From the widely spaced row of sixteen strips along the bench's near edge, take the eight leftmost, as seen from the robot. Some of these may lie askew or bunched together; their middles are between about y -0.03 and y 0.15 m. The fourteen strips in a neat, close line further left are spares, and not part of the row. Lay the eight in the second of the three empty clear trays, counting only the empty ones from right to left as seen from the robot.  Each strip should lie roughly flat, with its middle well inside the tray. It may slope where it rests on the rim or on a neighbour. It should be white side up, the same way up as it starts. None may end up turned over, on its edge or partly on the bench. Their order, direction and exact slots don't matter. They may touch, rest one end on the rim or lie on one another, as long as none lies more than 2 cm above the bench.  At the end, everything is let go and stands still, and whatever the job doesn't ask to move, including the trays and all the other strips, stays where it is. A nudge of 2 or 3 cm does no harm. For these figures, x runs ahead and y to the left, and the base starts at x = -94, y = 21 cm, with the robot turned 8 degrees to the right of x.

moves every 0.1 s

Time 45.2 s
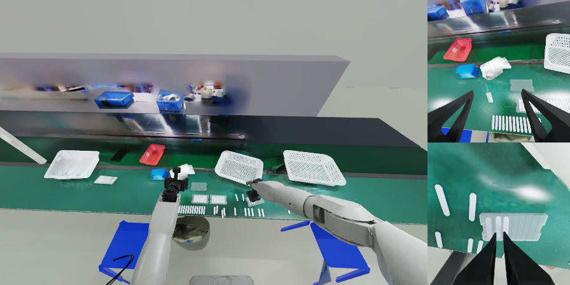C545 R565746352500600499597500524013e602621279 L440691364493561579599512500090e448653212 E500544

R482477491500505500500
R480482490500504501500
R474493482499504501510
R470497478499507500510e499503496
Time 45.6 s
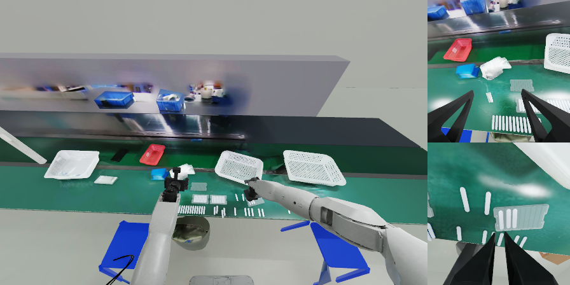C545 R558739349501600500599499515019e606621276 L440691364493561579599512500090e448653212 E500544

R466497478499507501506e497503497
R465496482499507501500
R464495487501508500500
R463497485500507501500
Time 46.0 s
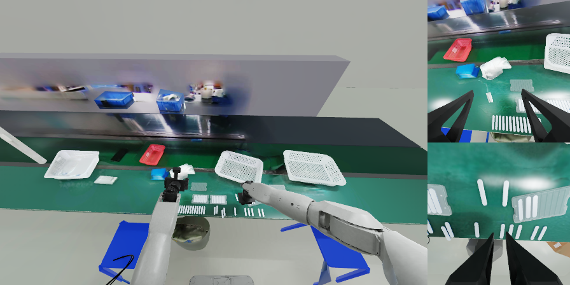C545 R546738343501600500600499503021e604624274 L440691364493561579599512500090e448653212 E500544

R463502480499505502500
R469504481499505501500
R475503485500504500500e489503500
R485500493e494498504
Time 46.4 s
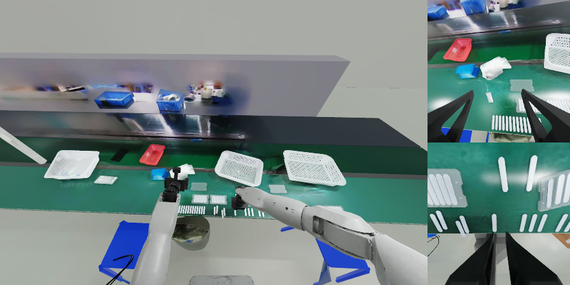C545 R535741335500600499600500497021e600627272 L440691364493561579599512500090e448653212 E500544

R491503499
R495505505501501500500
R496507504
R494506501
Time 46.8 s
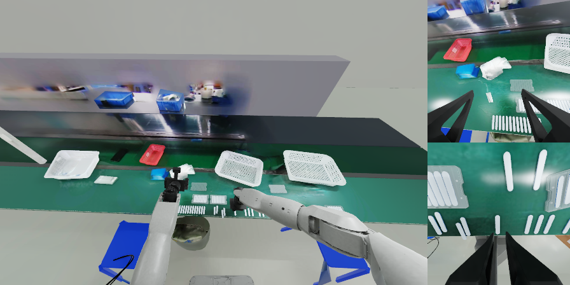C545 R534743336501600499600499496021e597628273 L440691364493561579599512500090e448653212 E500544

R495505500
R497507499
R500508498
R500507498
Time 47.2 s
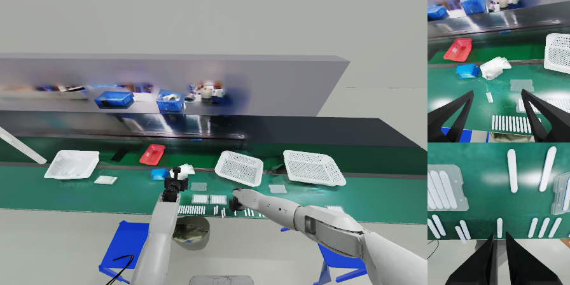C545 R533746336500600500600499496021e595629273 L440691364493561579599512500090e448653212 E500544

R499506499
R498503499
R498500499
R498499499
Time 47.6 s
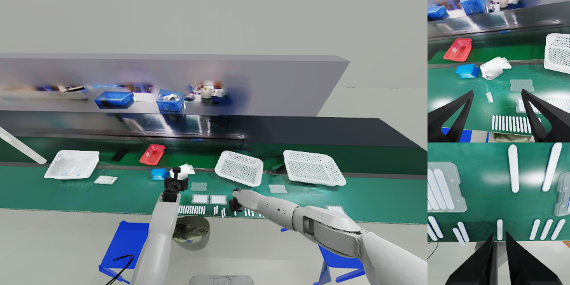C545 R533747336500600499600499496021e594629273 L440691364493561579599512500090e448653212 E500544

R499499499
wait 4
R500498500
R500498501
R500498501
R500498501
R500498501
R501502500
R502505500
R502506499
R500506498
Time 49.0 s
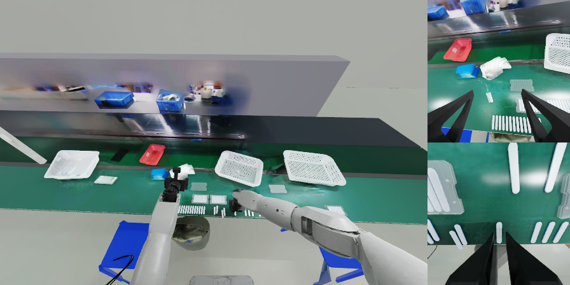C545 R533749336500600500600500496021e592630273 L440691364493561579599512500090e448653212 E500544

R499505499
R499504499
R499502499500500500491
R500501499500500500491
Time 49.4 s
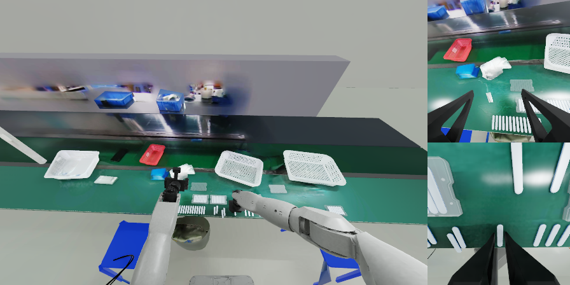C545 R533751336500600500600500496015e591630273 L440691364493561579599512500090e448653212 E500544

R501500499499500500490
R501499499
R502498499
R502498499
